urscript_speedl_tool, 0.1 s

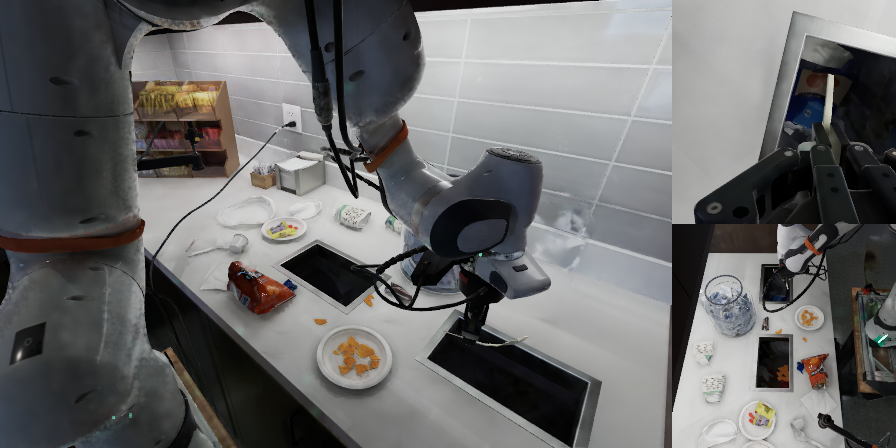R 239 481 419, 3 100 0, 49 -2 87, 8. Camera 574, -1 50 87, 100 1 0

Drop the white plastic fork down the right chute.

speedl(in_tool([-0.079, 0.024, 0.048, 0.01, 0.00, 0.05]), a=5)
rq_move(255)
